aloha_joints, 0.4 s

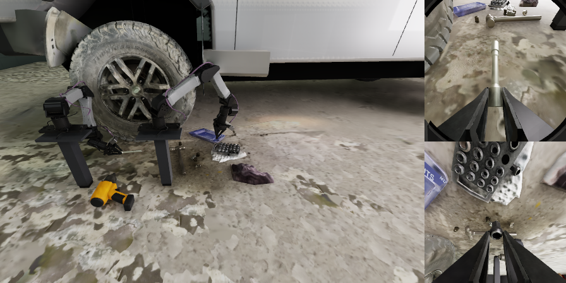R joints -52 157 102 -49 -6 18, 253 -535 169, -6 25 -97, -95 -32 -2, 21. L joints 9 182 70 17 58 95, 257 125 45, 9 -85 -52, -99 -11 0, 22. Camera -878 -454 789, 86 -4 -51, -4 -100 0
[0.159, 3.169, 1.222, 0.304, 1.018, 1.651, 0.24, -0.912, 2.732, 1.774, -0.851, -0.102, 0.313, 0.23]

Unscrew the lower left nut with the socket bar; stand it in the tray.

[0.159, 3.170, 1.222, 0.304, 1.018, 1.651, 0.00, -0.985, 2.795, 1.841, -0.638, -0.017, 0.169, 0.00]
